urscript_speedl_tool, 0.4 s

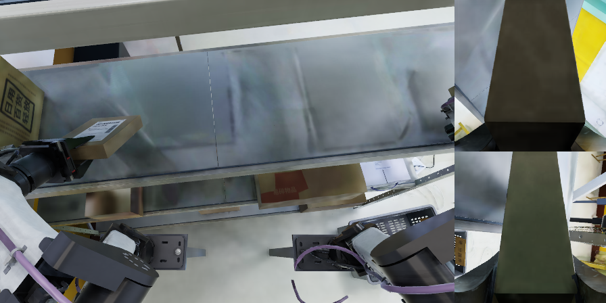R 529 559 247, 34 48 81, 62 -76 19, 35. L -308 538 212, 18 70 70, -9 -69 72, 29. Camera 696, -3 94 34, 100 3 0

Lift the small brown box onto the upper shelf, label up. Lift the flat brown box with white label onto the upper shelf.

speedl(in_tool([0.076, -0.029, 0.065, 0.01, 0.30, -0.37]), a=5) # right
rq_move(255) # right
speedl(in_tool([0.022, 0.022, 0.077, -0.25, -0.08, 0.11]), a=5) # left
rq_move(255) # left
